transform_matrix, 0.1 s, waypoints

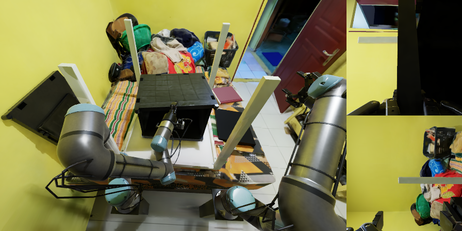R 410 -474 627, 95 31 1, 1 0 -100, 88. L 471 34 378, 97 -25 -6, -6 0 -100, 32. Camera -117 41 974, 64 1 -77, 5 -100 2
right matrix: 0.314 0.007 0.949 0.410 -0.949 0.001 0.314 -0.474 0.001 -1.000 0.006 0.627; gripper: 0.088
left matrix: -0.251 -0.058 0.966 0.471 -0.968 -0.004 -0.251 0.034 0.018 -0.998 -0.055 0.378; gripper: 0.032

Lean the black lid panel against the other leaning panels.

right matrix: 0.308 0.004 0.951 0.410 -0.951 -0.002 0.308 -0.474 0.003 -1.000 0.003 0.627; gripper: 0.087
left matrix: -0.252 -0.049 0.966 0.463 -0.967 -0.003 -0.253 0.032 0.016 -0.999 -0.046 0.411; gripper: 0.000
